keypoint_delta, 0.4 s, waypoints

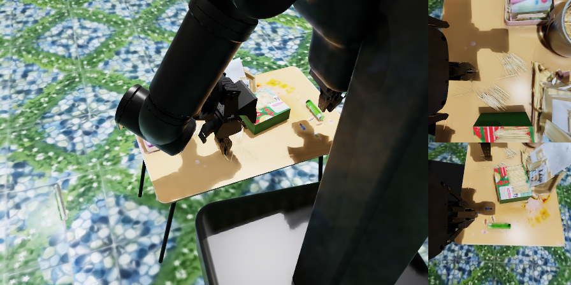R 316 740 875, -19 98 2, 91 17 37, 14. L 23 817 779, 0 100 0, 91 0 42, 1. Camera 835, 0 71 70, 100 0 0

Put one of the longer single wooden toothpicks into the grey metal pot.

R500500500504500501496499498 L485459512497499498505499502
